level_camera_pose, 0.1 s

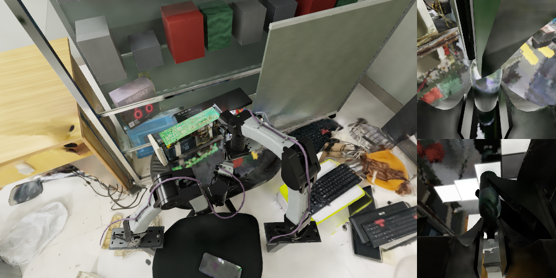R 67 832 468, 1 100 -1, 25 -2 -97, 18. L 66 893 469, 27 2 96, 96 1 -27, 29. Camera 929, -2 82 57, 100 2 0
R517708367501600499525498403018 L516723367527502596596501473029

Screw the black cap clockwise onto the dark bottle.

R517707367500600500523500403011 L516723367525503597597502474019
